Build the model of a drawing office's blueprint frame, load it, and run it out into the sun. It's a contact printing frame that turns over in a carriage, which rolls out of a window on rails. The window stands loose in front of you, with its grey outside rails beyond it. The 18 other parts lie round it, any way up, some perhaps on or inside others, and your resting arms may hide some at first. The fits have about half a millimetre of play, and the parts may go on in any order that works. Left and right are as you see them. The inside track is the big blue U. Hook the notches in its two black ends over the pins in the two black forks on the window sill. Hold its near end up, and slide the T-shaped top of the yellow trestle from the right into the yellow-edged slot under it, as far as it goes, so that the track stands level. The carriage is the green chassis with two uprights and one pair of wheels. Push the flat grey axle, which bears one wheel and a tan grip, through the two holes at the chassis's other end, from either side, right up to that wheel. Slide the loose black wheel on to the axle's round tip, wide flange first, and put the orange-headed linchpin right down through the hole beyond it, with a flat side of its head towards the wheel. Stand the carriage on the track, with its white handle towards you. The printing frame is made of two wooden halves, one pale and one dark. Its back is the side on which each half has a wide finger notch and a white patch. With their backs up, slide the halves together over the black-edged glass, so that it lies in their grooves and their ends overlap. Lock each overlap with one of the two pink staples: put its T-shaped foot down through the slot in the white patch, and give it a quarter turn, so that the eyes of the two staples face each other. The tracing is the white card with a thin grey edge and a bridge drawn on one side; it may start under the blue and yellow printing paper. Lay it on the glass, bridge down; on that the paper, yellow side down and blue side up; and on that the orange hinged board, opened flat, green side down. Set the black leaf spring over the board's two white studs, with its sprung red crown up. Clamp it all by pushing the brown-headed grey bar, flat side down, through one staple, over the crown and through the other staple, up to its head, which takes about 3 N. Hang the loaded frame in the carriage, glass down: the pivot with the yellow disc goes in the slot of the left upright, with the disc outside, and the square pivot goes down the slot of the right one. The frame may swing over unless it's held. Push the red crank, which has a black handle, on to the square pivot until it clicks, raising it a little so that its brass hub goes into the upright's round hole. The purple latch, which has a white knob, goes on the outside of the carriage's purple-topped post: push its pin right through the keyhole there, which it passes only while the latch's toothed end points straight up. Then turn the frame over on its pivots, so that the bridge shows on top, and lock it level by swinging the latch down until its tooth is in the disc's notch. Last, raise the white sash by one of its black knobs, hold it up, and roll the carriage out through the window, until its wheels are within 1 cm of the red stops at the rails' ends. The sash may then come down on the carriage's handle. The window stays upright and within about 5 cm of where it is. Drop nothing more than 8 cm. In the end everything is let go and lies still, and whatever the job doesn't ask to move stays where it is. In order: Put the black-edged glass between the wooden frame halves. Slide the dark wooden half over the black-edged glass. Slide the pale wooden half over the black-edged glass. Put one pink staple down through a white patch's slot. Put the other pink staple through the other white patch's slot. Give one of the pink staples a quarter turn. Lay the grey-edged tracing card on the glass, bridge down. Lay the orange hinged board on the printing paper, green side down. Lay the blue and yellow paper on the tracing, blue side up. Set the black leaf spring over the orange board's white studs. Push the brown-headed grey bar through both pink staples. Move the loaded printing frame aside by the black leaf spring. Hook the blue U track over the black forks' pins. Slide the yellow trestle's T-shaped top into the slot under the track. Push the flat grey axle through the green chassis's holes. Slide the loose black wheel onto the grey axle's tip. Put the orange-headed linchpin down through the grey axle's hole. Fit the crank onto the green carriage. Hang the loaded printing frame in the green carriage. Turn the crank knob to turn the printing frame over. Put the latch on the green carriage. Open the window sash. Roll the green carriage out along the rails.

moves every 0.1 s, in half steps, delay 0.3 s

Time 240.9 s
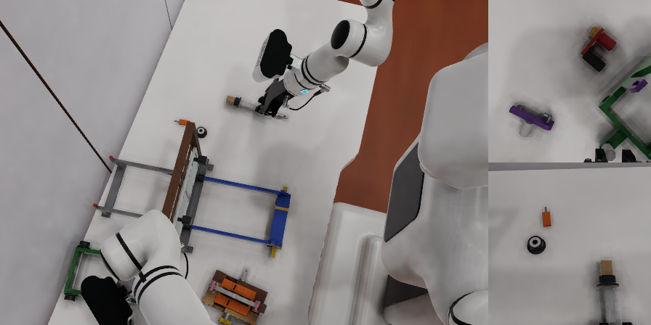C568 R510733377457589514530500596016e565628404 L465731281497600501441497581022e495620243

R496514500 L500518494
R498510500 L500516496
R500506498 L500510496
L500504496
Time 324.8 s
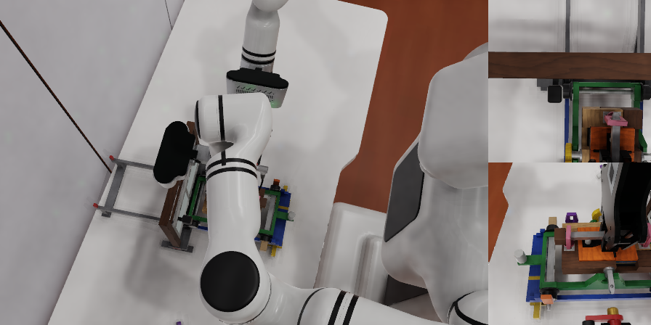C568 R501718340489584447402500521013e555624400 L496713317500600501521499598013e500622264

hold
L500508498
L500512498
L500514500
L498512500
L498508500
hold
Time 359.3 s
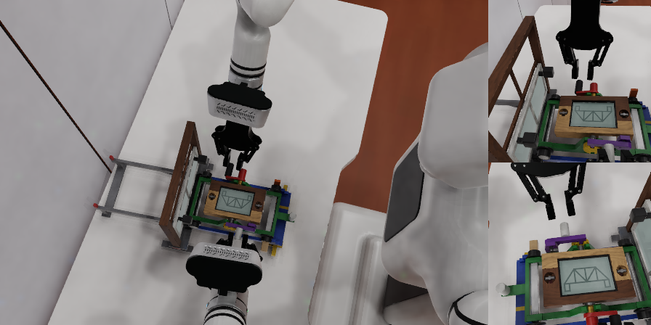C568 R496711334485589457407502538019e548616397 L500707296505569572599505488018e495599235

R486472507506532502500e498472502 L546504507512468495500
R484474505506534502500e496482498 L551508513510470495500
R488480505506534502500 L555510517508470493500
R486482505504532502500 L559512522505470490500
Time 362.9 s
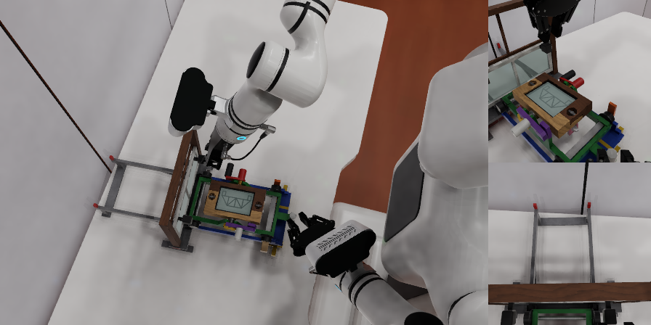C568 R484701334467594507520500598019e532610375 L526715308461563567587500550018e512650230

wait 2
R494514500 L498514508
R490526501 L493524514500502498500
R496526500 L495520514
R500520498 L491514513
R500518498 L493512514
R500516498 L493508514
R500512498 L495506512
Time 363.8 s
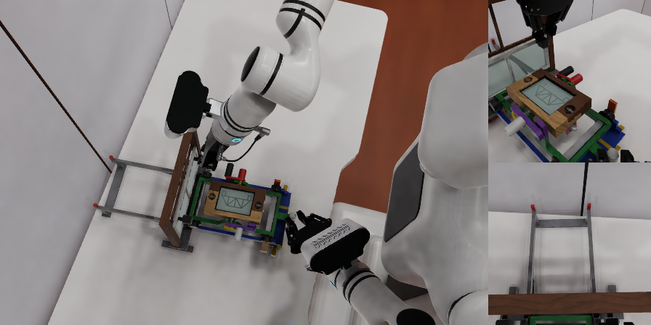C568 R482705335466594507521500598019e532612375 L524720310462564567587500549018e511650231

R500512498 L498504508
R500516498 L500500504
R500516498
R502514498
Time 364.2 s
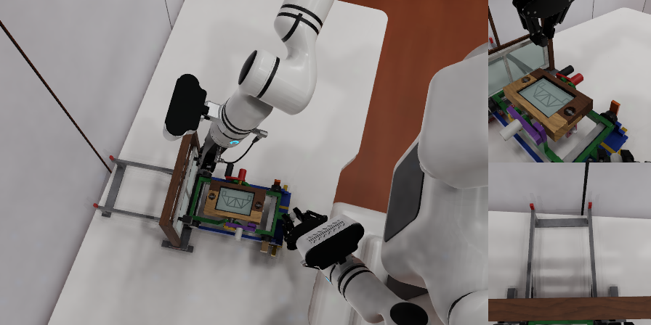C568 R481707335466594507521500598019e532613374 L524721312462564567587500549018e511650232

R502508498
R504504498
R504502496
R504502496
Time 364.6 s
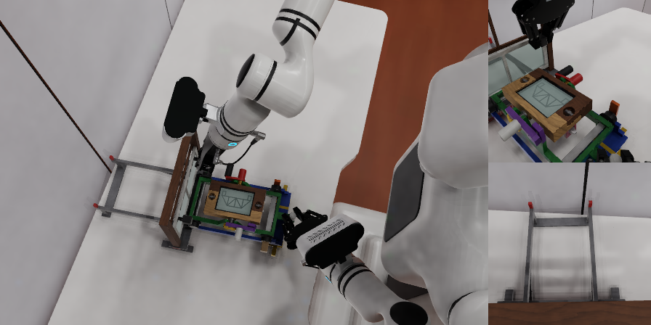C568 R481709335466594507520500598019e532614374 L524721312462564567587500549018e511650232

R504502496
R504502496
R504502496
R502502498
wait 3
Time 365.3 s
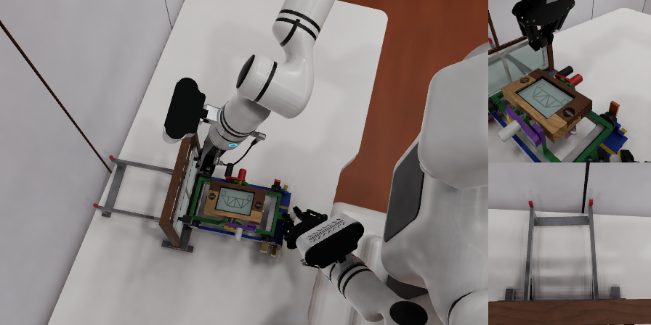C568 R481709335466594507520500598019e532615374 L524721312462564567587499549018e511650232

R502502500500500500494 L500500500500500500494
R502502500500500500494 L500500500500500500494
R500500500500500500490 L500500500500500500491
R500500500500500500492 L500500500500500500492
R500500500498500500492 L500500500500500500495
R500500500498500500495 L500500500500500500495
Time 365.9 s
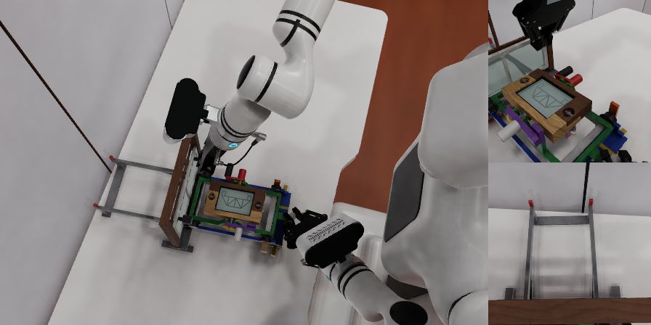C568 R481710335466594507520500598014e532615374 L524721312462564567587499549013e511650232

R500500500500500500504 L500500500500500500504
hold
hold
hold
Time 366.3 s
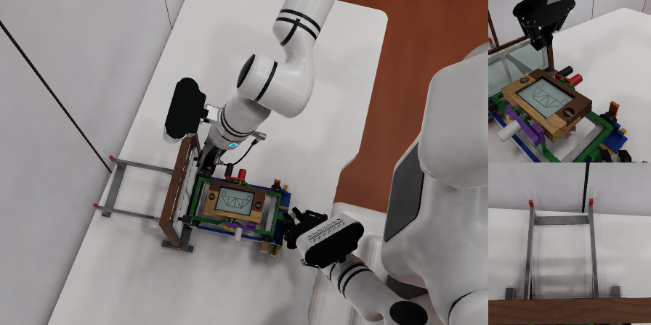C568 R481710335466594507520500598014e532615374 L524721312462564567587499549013e511650232

hold
R500478500
R500454500
R500442500
R500442500
R500442500
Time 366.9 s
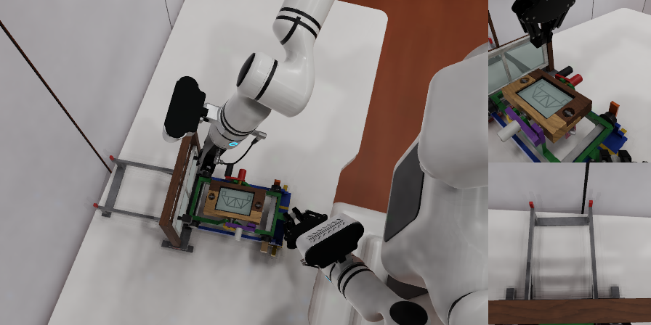C568 R481705335467594507520500598014e532612374 L524721312462564567587499549013e511650232

R500442500
R500464500
R500486500
hold
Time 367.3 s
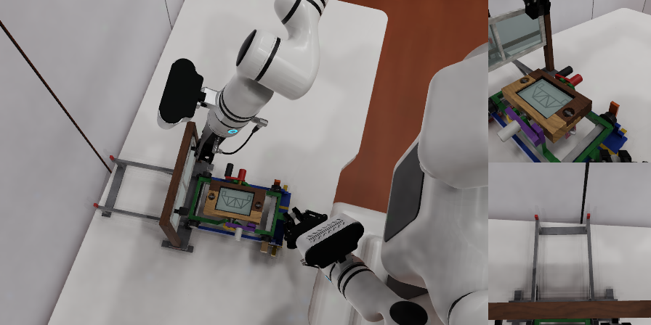C568 R481694335467594507521500598014e532606375 L524721312462564567587499549013e511650232

hold
hold
hold
hold
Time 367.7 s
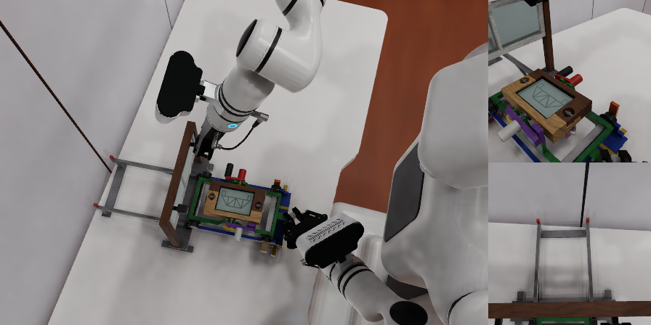C568 R481692335466594507520500598014e532604375 L524721312462564567587499549013e511650232

L474502504
L447502511
L431502512
L433502510
L433502510
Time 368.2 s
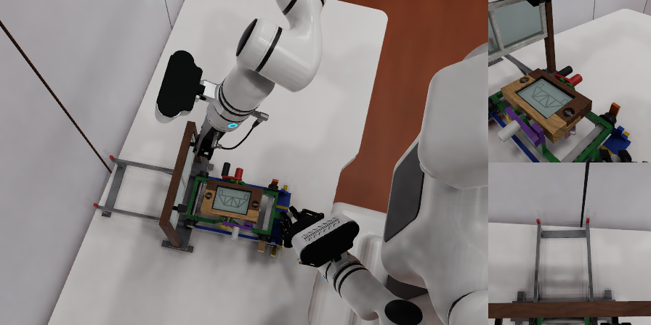C568 R481692335466594507520500598014e532604376 L519721313463564567587499549013e508647232

L433502510
L433502510
L433502510
L433502512
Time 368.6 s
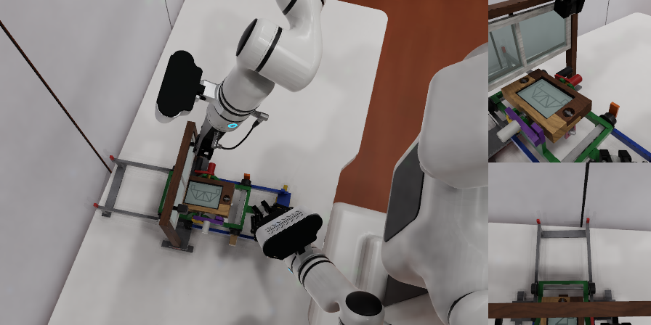C568 R481692335466594507520500598014e532604376 L505721316462564568587499549013e503638233

L435502510
L462502506
L470502504
L466502506
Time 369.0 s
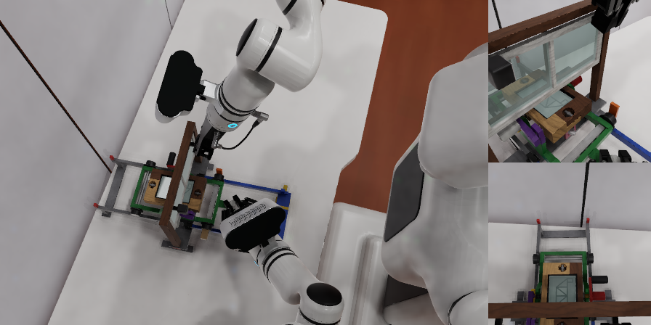C568 R481692335466594507520500598014e532604376 L492721319462563567587499549013e499632233

L464502506
L476502502
L482502503
L482502503
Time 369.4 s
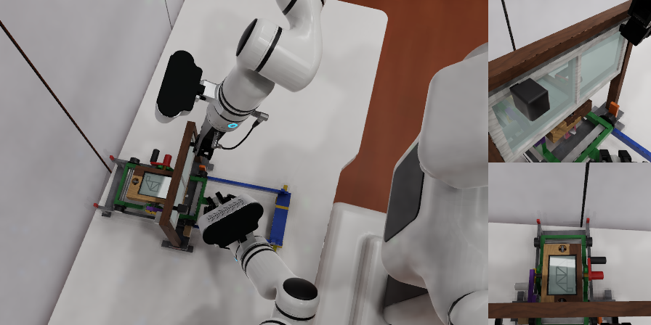C568 R481692335466594507520500598014e532604376 L485721320462564567587499549013e498629233

L484502501
L488502501
L488502501
L488502501
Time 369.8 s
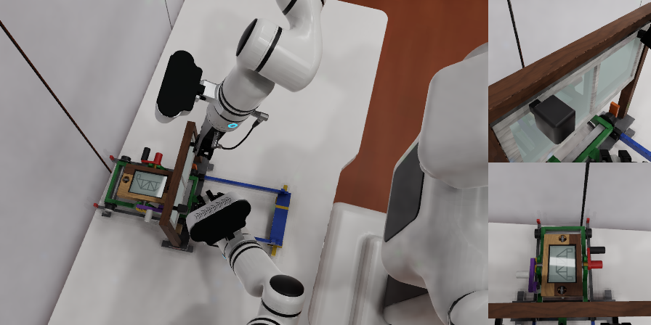C568 R481692335466594507520500598014e532604376 L481721321462564567587499549013e497627234

L488502501
L490502501
L494502500
hold
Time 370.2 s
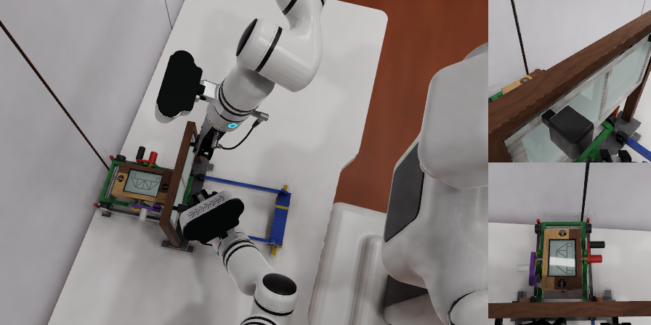C568 R481692335466594507520500598014e532604376 L479721321462564567587499549013e497627234

hold
hold
hold
hold
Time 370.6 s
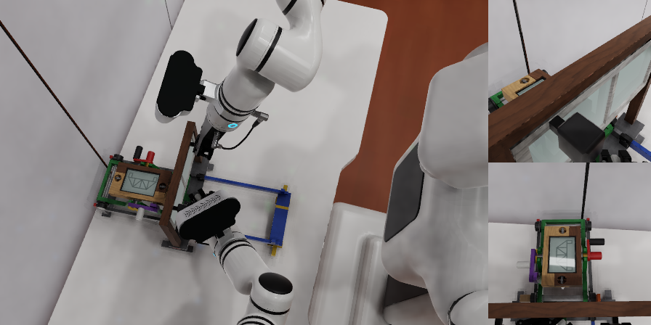C568 R481692335466594507520500598014e532604376 L478721321462564567587499549013e497627234

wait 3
L502500500500500500514
L502500500500500500507
hold
hold
L509482485
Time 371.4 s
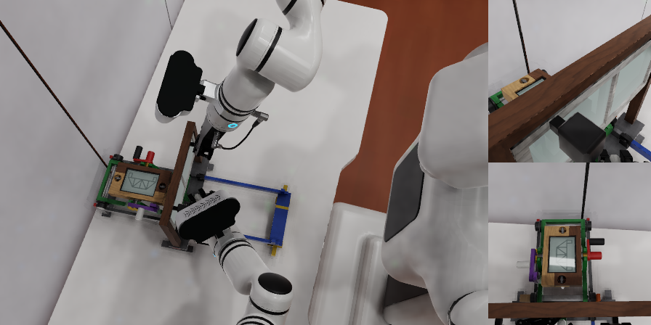C568 R481692335466594507520500598014e532604376 L478721321462564567587499549022e497626234

L518466467
L532470462
L548478465
R500516500 L566490476
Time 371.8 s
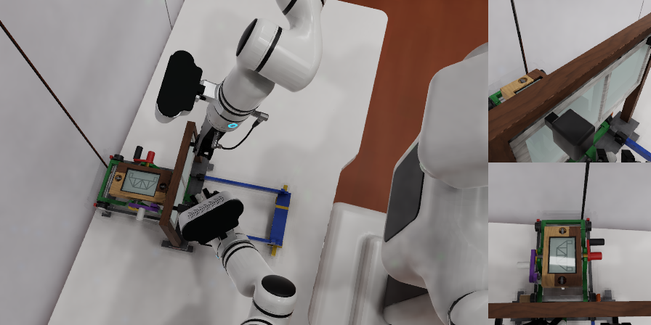C568 R481692335466594507520500598014e532604376 L481718319463564568587499548020e497626232

R500532500 L563496484
R500536500 L559500492
R500536500 L561498492
R500538500 L565498490
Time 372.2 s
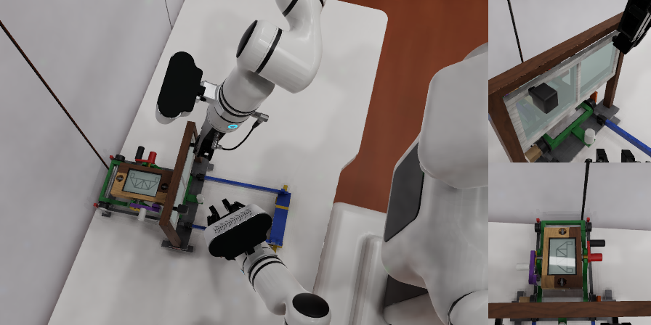C568 R481695335466594507520500598014e532606375 L493715313462564567587500549020e498626228

R500534500 L561500492
R500526500 L563498492
R500520500 L563498492
R500518500 L561500494
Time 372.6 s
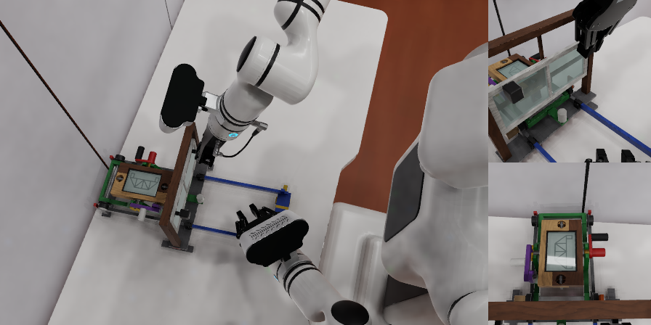C568 R481702335466594507520500598014e532609375 L505715311463564567587500549020e501634228

R500512500 L534498496
R500508500 L528498498
R500506500 L526498498e515524511
R500506500 L530498498e515524511
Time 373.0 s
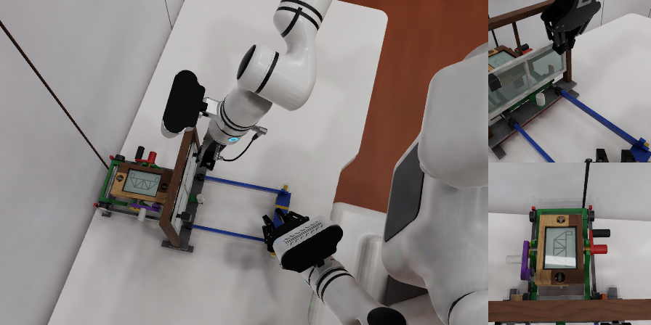C568 R481705335466594507520500598014e532612374 L516716309463564567587499549020e506642228

R500506500 L524496500
R500506500 L520498499
R500506500 L516498499
R500504500 L514496499
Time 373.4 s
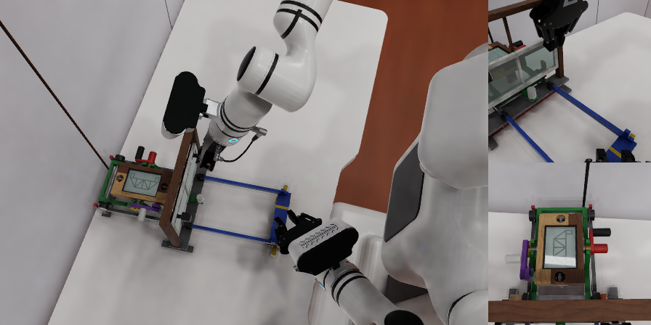C568 R481705335466594507520500598014e532612374 L521715308462564567587500549020e508646229

R500504500 L514498499
R500504500 L514498499
R500504500 L510498499
R500504500 L504498500
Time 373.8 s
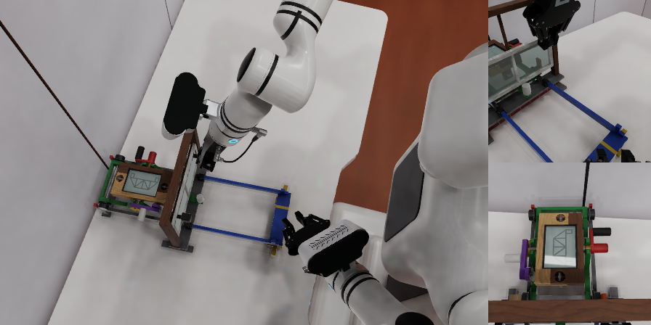C568 R481706335466594507520500598014e532612374 L524715308463564567587500549020e510648229

R500504500
R500504500
R500504500
R500504500
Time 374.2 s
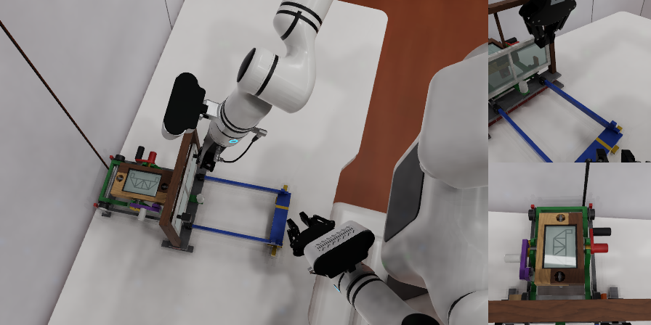C568 R481706335466594507520500598014e532612374 L526715308462564567587500549020e511649229

R500504500
R500504500
R500504500
R500504500
R500504500
R500504500
R500504500
R500504500
R500502500500500500514
R500500500500500500508
R510476499500500500505
R520452499
R537434516
R556430532
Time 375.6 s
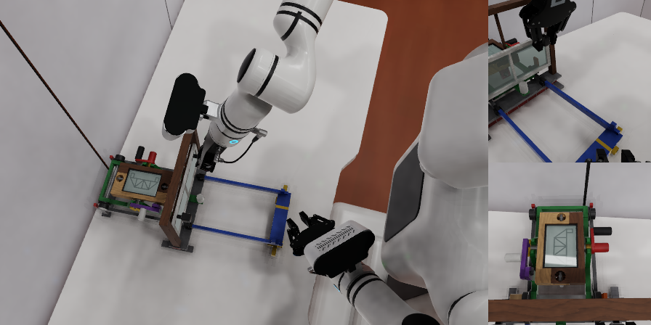C568 R483705334467594506520500598023e533611376 L526715308462564567587500549020e511649229

R534458528
R505486516
R498498506
R498498504
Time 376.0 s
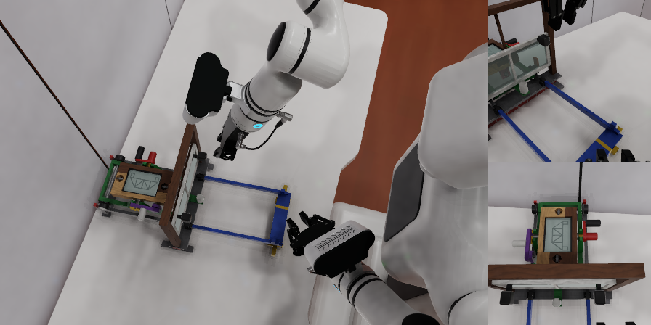C568 R491693337467594506520500598023e534605380 L526715308462564567587500549020e511649229

R498498504
R498498504
R498498504
R498498504
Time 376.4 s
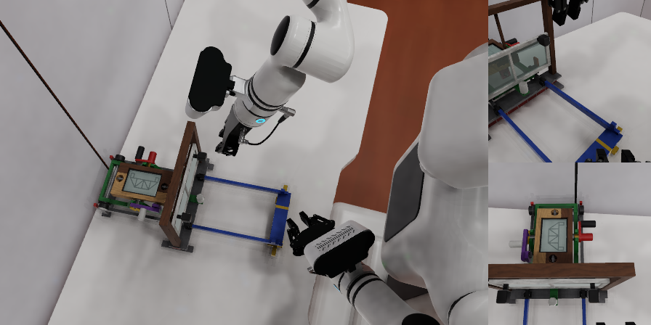C568 R491693337467594506520500598023e534604381 L526715308462564567587500549020e511649229

R498498504
hold
hold
hold
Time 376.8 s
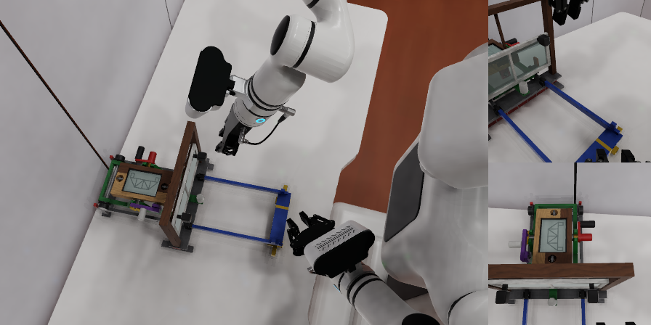C568 R491693337467594507520500598023e534604381 L526715308462564567587500549020e511649229

hold
hold
hold
hold
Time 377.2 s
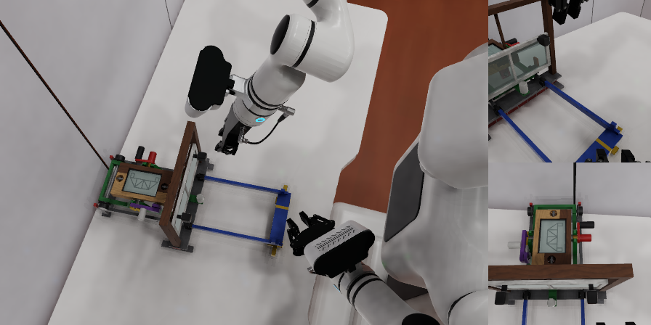C568 R491693337467594507520500598023e534604381 L526715308462564567587500549020e511649229

done
